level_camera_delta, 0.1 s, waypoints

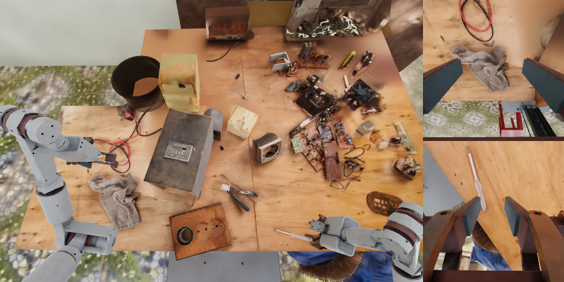R 322 725 -39, -2 100 1, 47 0 88, 35. L -366 621 160, 0 100 -2, 100 0 1, 78. Camera 814, -2 93 37, 100 2 0

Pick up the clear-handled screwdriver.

R477524474499476498499 L500500500
